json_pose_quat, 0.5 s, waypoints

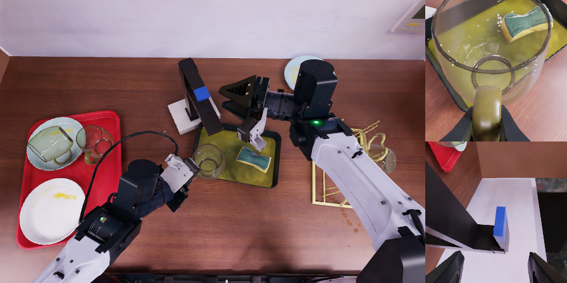R 425 -26 265, 26 95 -17, 7 15 99, 47. L 278 62 122, 52 -56 -65, -73 -68 0, 17. Camera 149 -1 707, 36 1 -93, 2 -100 0
{"right": {"position": [0.425, -0.026, 0.265], "rotation": [0.079, 0.112, 0.755, 0.641], "gripper": 0.047}, "left": {"position": [0.278, 0.062, 0.122], "rotation": [0.167, 0.833, -0.362, 0.384], "gripper": 0.017}}

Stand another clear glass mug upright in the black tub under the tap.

{"right": {"position": [0.432, -0.010, 0.265], "rotation": [0.058, 0.077, 0.747, 0.658], "gripper": 0.046}, "left": {"position": [0.300, 0.055, 0.112], "rotation": [0.168, 0.833, -0.357, 0.389], "gripper": 0.000}}
